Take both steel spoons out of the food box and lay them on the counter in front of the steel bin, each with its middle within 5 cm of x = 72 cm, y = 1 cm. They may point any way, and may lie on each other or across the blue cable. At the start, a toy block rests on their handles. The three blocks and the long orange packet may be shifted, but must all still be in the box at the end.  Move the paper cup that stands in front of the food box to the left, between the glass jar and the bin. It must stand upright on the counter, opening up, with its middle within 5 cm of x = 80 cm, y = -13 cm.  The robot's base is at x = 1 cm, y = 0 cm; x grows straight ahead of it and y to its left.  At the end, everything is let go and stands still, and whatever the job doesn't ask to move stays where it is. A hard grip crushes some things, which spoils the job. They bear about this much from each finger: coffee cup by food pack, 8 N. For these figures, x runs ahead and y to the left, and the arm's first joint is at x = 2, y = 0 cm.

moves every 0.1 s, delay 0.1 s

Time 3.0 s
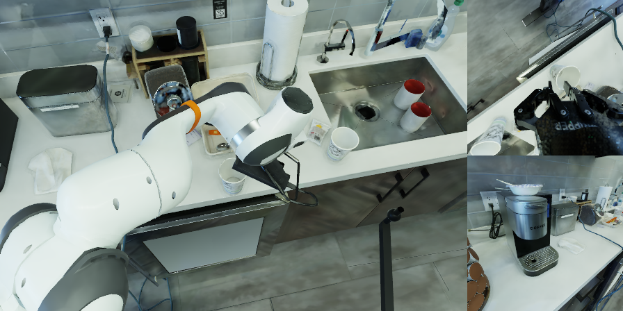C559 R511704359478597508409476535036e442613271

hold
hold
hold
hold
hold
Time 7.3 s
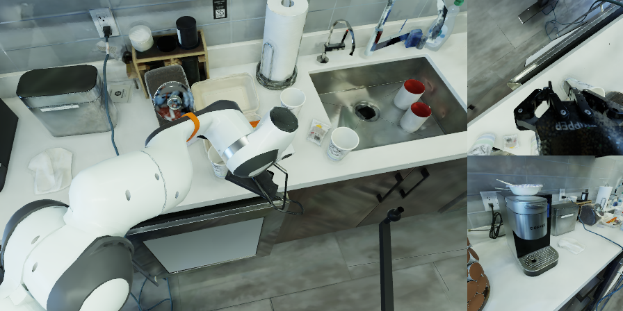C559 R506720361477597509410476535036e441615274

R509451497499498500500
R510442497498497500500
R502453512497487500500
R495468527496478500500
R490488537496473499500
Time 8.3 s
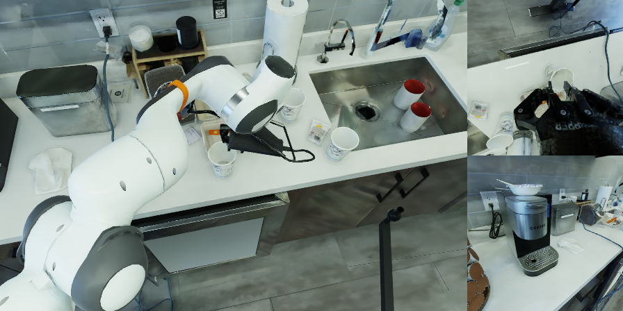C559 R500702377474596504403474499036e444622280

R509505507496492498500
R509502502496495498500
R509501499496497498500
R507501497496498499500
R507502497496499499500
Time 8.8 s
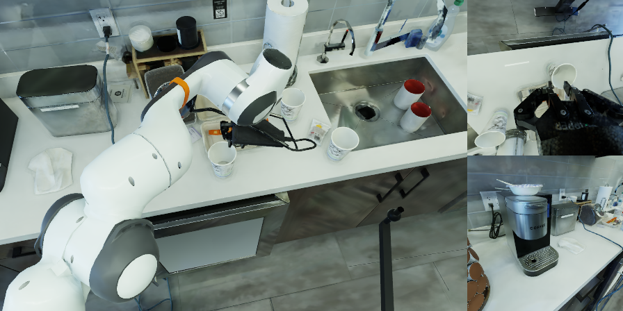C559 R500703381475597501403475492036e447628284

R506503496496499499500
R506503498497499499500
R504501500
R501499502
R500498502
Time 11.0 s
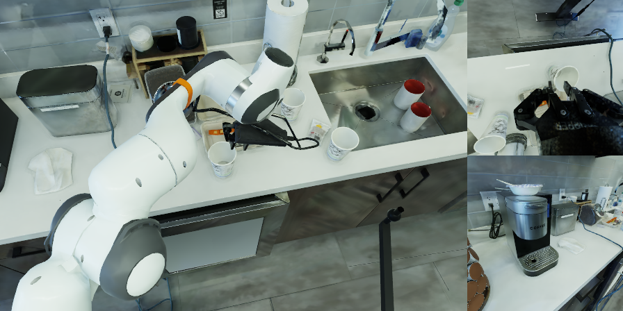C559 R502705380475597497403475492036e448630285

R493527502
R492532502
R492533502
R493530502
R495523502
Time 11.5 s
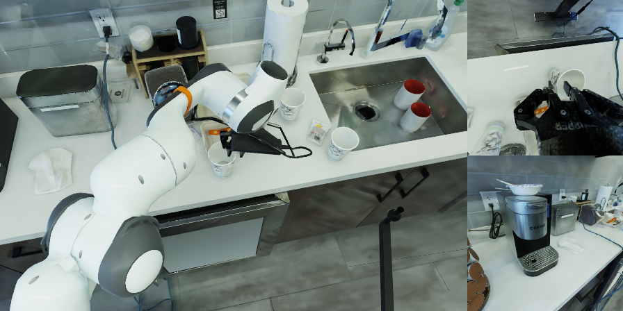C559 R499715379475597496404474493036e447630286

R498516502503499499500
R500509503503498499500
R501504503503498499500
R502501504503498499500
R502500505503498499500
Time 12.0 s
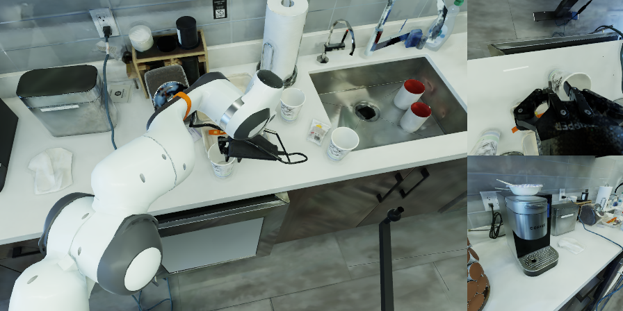C559 R498721378474597495404474494036e446630286

R502500505503498499500
R502500505503498499500
R501500504
R500500502
hold
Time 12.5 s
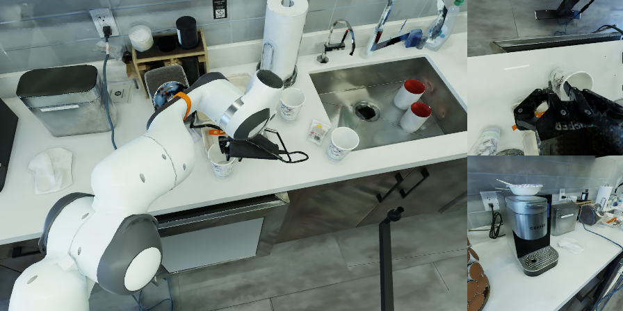C559 R499721379476597497403475492036e446630286

hold
R498499500
R499498500
R499498500
hold
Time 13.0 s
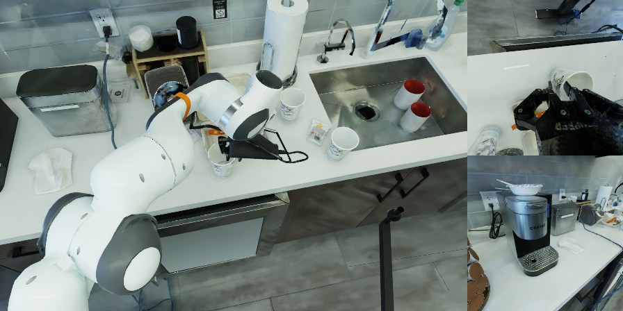C559 R498721379476597497403476491036e446630286

hold
hold
hold
hold
R501501500500500499473
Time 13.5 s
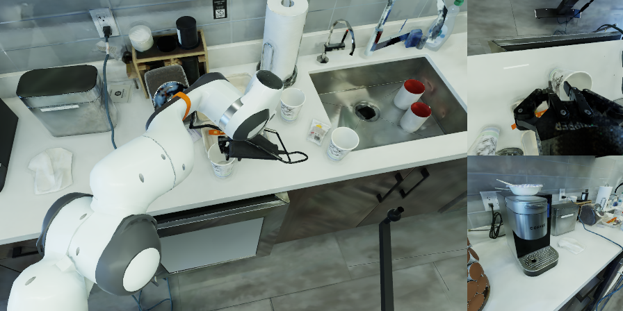C559 R498721380475597498404475491036e446630286

R501500500500500499473
R501500500500500499476
R500500500500500500487
hold
hold
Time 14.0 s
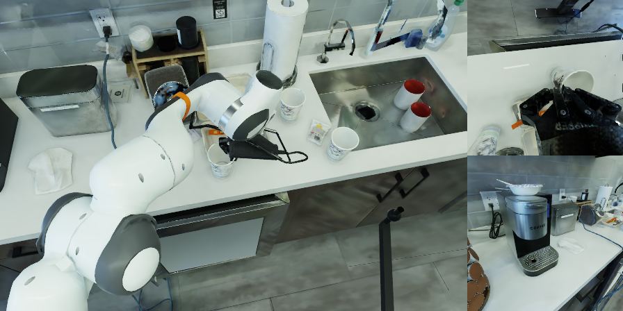C559 R498721380476597498403475491008e446630286

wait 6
R499500500500500501500
R497499500499500503500
R494498499499500507500
R491497498498500511500
R488493498498500514500
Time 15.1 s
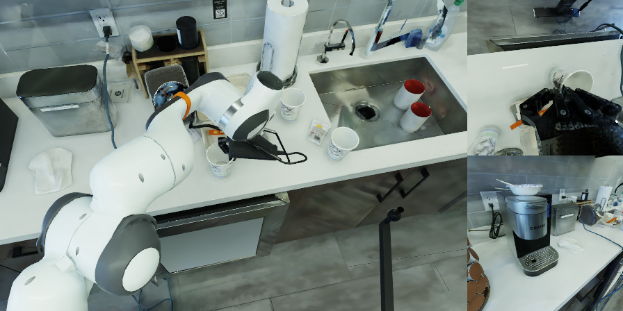C559 R497720379473596498404473492009e446630286

R486491500498500515500
R488483502499499511500
R489476504499499506500
R491472504499499501500
R491469503
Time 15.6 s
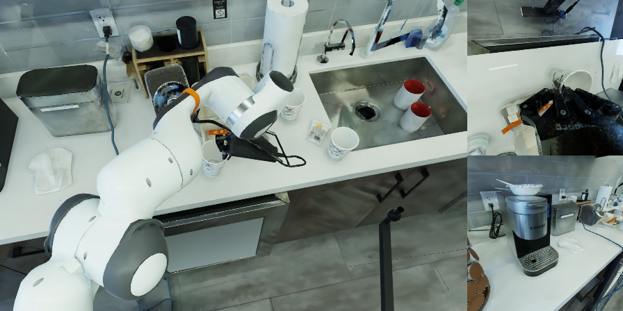C559 R492715378461592498408461492009e449630285

R492472501498500499500
R494477499497501498500
R497487497496501498500
R499494495496501498500
R501499494495501498500
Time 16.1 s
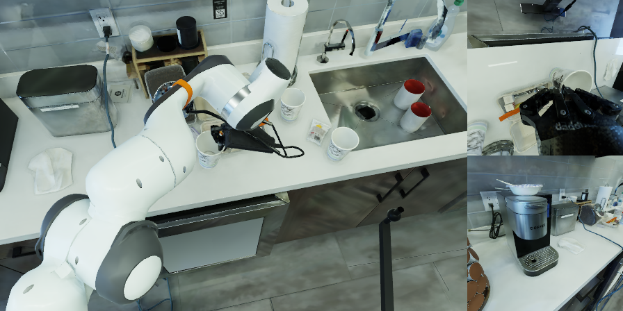C559 R489707380461592500408461490009e447627283

R502500493495501499500
R502500493495501499500
R502500494495501499500
R502500496496501499500
R502499499
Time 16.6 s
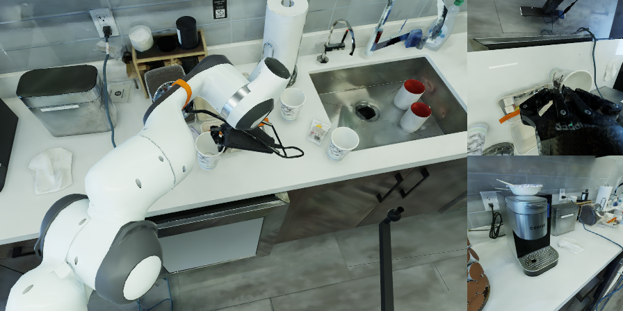C559 R489707379462592498408462491009e447627283

R502499501
R502500502
R502501502
R502502502
R501503501
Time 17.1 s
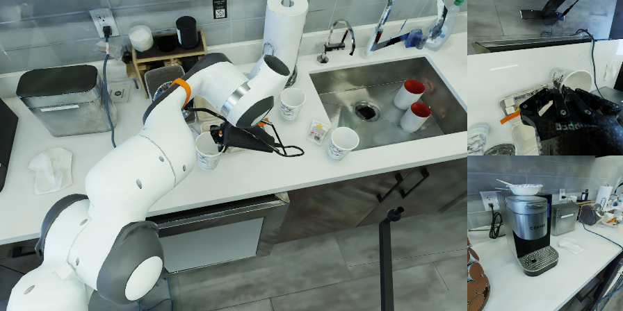C559 R489706379462592497408462493009e448627283

R501503501
R500502501
hold
hold
hold
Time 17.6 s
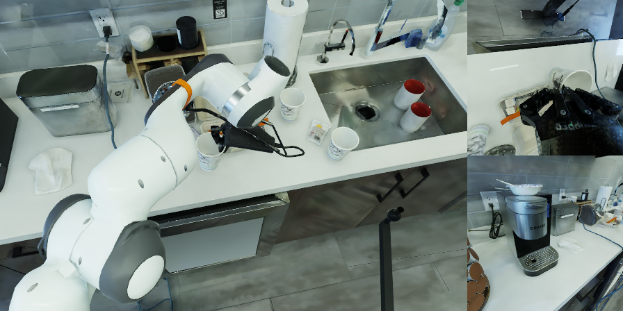C559 R490707379462592496408462493009e448628284

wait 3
R493500499500503499500
R486500498500506499500
R469499497500513498500
R455499495500519497500
R438497491500526496500
R427495485500531495500
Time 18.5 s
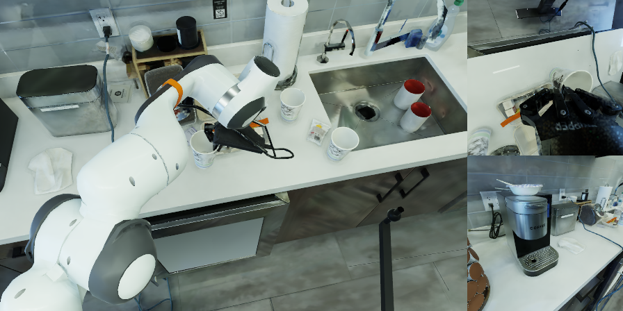C559 R483708381464593499407464504009e443624282

R422495480500534495500
R421496475499535495500
R423498476499535496500
R427500480499536496500
R430503490499536496500
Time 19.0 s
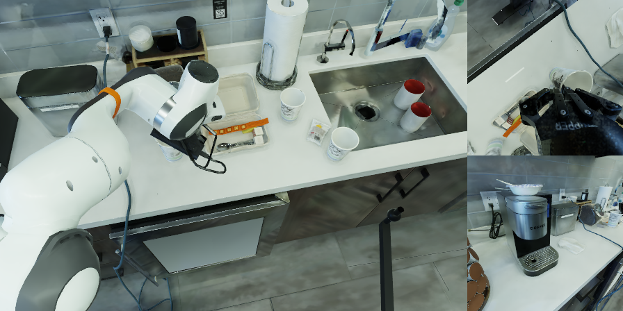C559 R455706382473596511414471542009e429609270

R433505500499535495500
R440508517499532496500
R446510531499530496500
R457512544499527497500
R467515556499525496500
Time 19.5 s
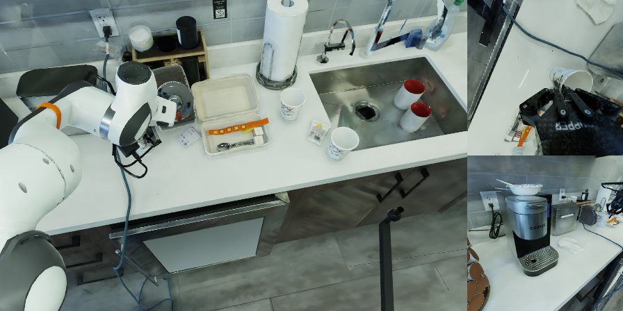C559 R429706388482597517437476574009e420606266

R476522560499521496500
R481528560499518496500
R489533545499513496500
R495534531499508497500
R500527518499505498500
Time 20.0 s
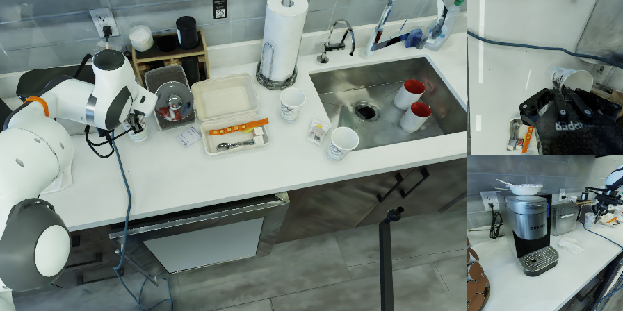C559 R418714405489598518455479587009e413616278

R502518511500503499500
R502508507
R503502505
R502500504
R502500503
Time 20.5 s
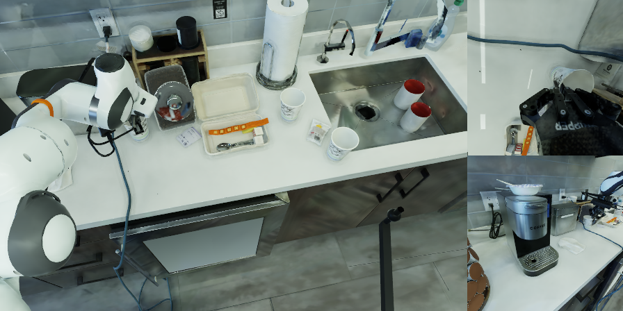C559 R418720408491598517456481588009e412621283

R502501502
R501502501
R501502501
R501502501
hold
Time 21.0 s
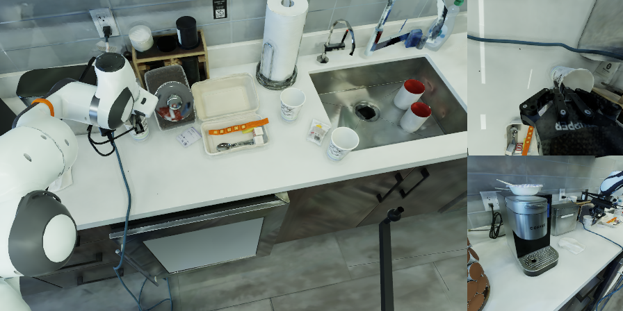C559 R418719408491598518457480588009e412621283

hold
hold
hold
hold
hold
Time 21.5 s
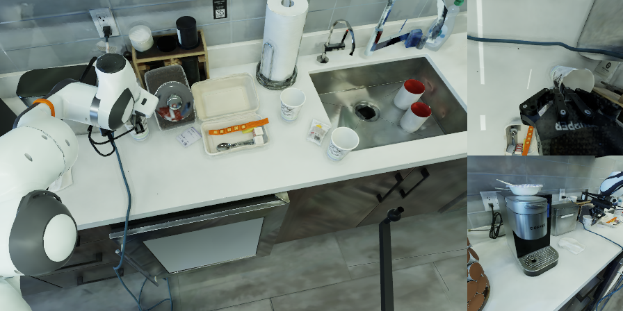C559 R418720409491598518458480588009e412621283

hold
hold
hold
hold
R499499499
R499499499
R499499499
R499499499
R499499499
R499499499
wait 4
R500499499500500500514
R500499499500500500514
R500499499500500500510
hold
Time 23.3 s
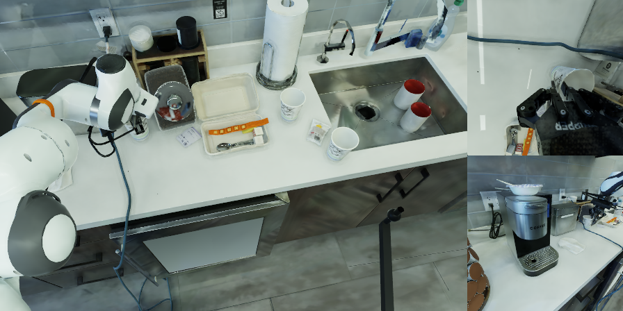C559 R418720409491598518457480588022e412621283

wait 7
R501496500
R501491499
R502480497
R502470494
R505459489
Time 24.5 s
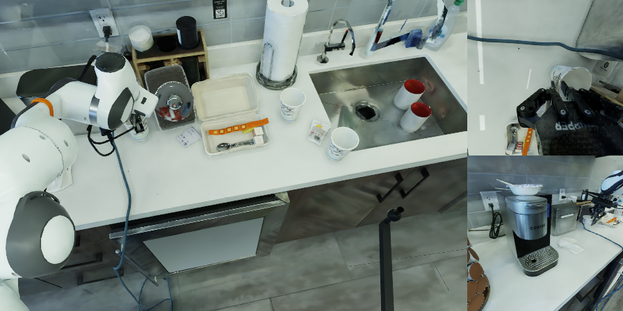C559 R418717409491598520458478588022e412619282

R507452484
R526455477497501496500
R544461470496503492500
R563474465495506489500
R573485462494508487500
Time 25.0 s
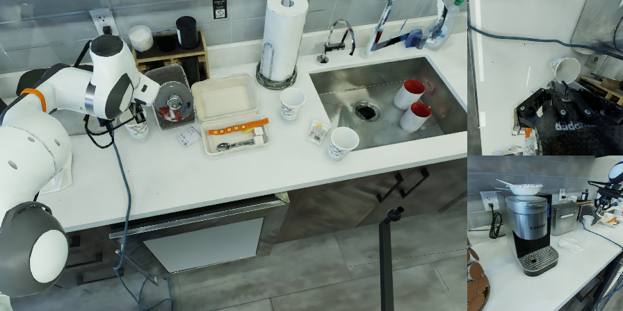C559 R426701406494597521457478588022e414613275

R579495465494509486500
R581500469494509486500
R581507480495510486500
R583512490496510485500
R583519504497510485500
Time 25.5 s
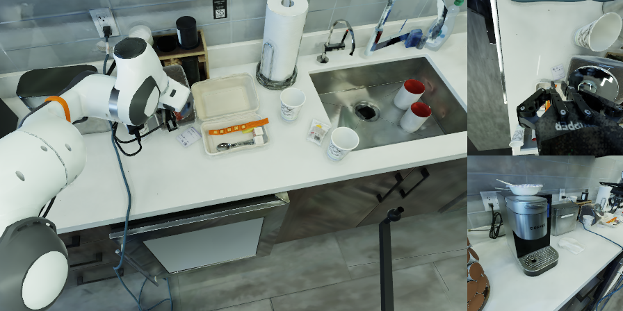C559 R456699395510598516463488592022e419610272

R583527515497509484500
R582533526497509484500
R582536533497508483500
R573538535497507484500
R565539534498506486500
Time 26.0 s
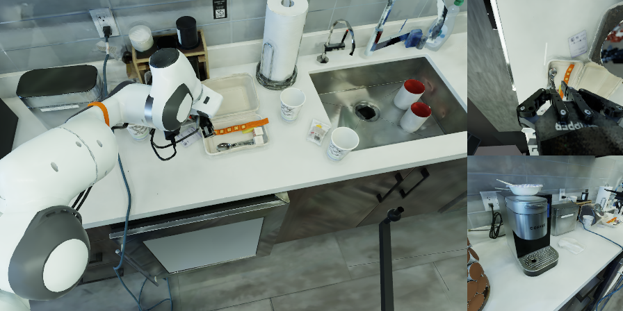C559 R484708396525596512471495596022e423617280

R550537530498505489500
R539534526499503491500
R526527522499502494500
R517520519500502496500
R511512516501502497500
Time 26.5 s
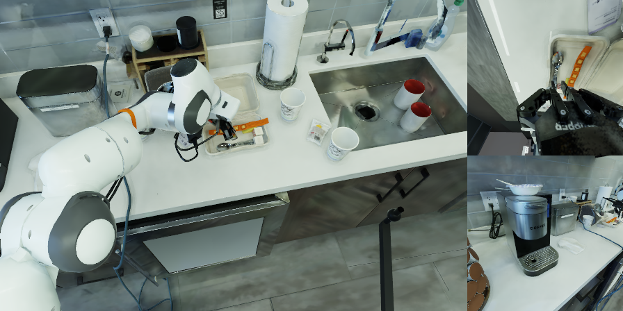C559 R499720401534594509474500596022e426630291

R507507514
R505504511
R504504510
R504504509
R504504508
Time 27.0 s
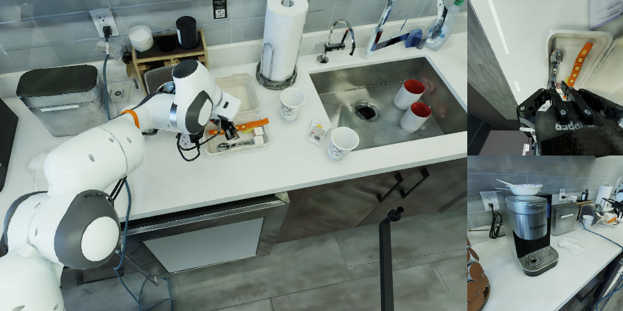C559 R500722403535593510474500597022e427633292

R504503506
R503501504
hold
R499498499
R498498498
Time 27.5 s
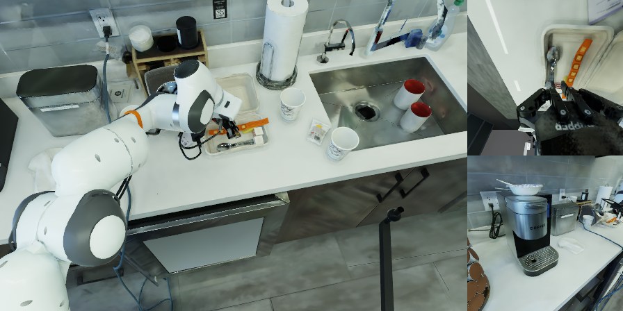C559 R502723406537593510475499597022e428635294

R498499497
R498499496
R498499496
R498499497
R498499497
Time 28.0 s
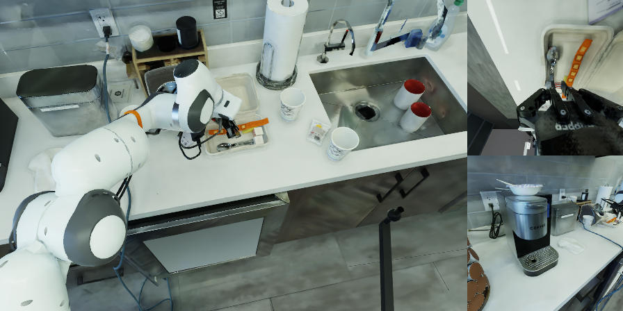C559 R502723406537592510475500597022e428635294

R499499498
R499498498
R499498498
R499498498
R499498498
R499499498
R499500498
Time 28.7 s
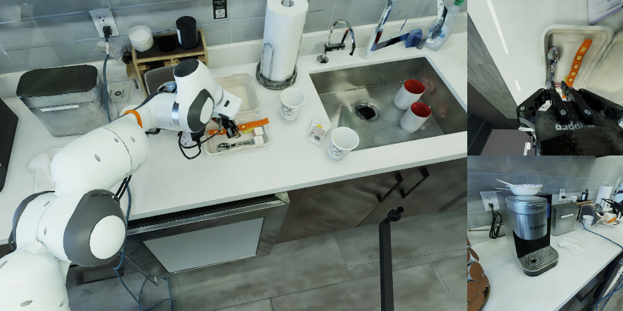C559 R502723406537593509475500597022e428635293

R499501498
R499501498
R499501498
hold
hold
hold
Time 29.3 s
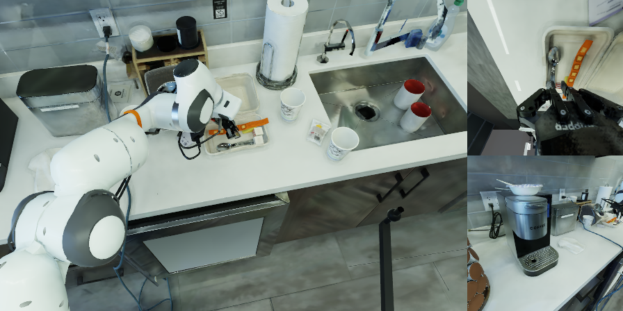C559 R501723405536593509476500597022e428635293

hold
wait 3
R501504501
R501508501
R502517500500498500500
R503524501
